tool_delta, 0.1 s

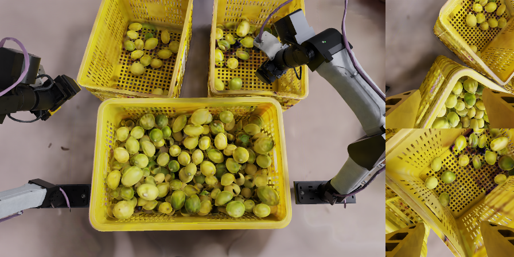R 247 703 363, -18 94 30, 65 -12 75, 63. L -354 647 231, 13 93 34, 79 -30 54, 69. Camera 1070, 1 98 22, 100 -1 0

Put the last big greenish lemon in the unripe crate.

done
